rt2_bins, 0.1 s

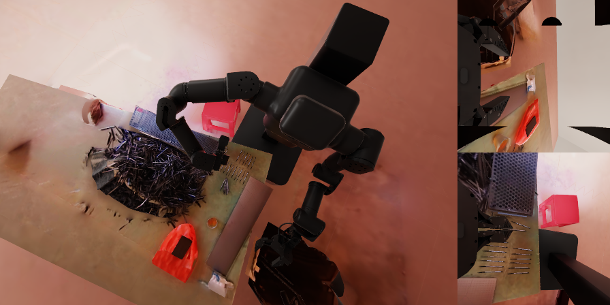R 198 -241 99, -24 -5 -97, -17 99 -1, 3. L 599 212 154, 82 -17 -54, -18 -98 3, 108. Camera 341 -132 1186, -16 -8 -98, -47 88 0

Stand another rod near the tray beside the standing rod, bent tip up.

0 129 125 135 129 118 129 253 128 128 128 128 128 128 0
